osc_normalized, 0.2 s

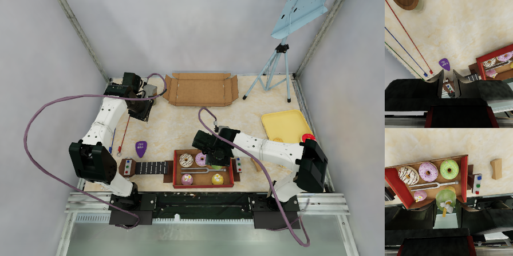R 143 -65 130, 32 -4 -95, -14 -99 0, 45. L 330 255 189, 34 -15 -93, -42 -91 0, 24. Camera -162 0 960, 50 4 -87, 1 -100 -4

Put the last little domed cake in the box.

[-0.097, 0.147, 0.004, -0.001, 0.000, 0.106, 0.08, 0.000, 0.000, 0.000, 0.000, 0.000, 0.000, 0.47]
